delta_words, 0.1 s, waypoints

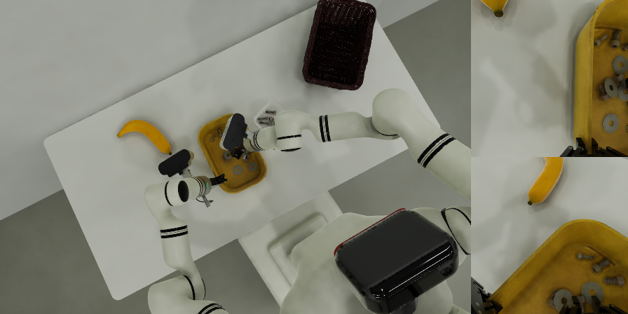R -10 966 136, -42 91 4, 33 11 94, 20. L -54 957 18, 28 95 9, 85 -29 44, 9. Camera 1007, 0 99 10, 100 0 0

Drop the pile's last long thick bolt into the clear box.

R left 3 down 5 tipaway 0 close 1 L right 0 tipaway 0 close 5
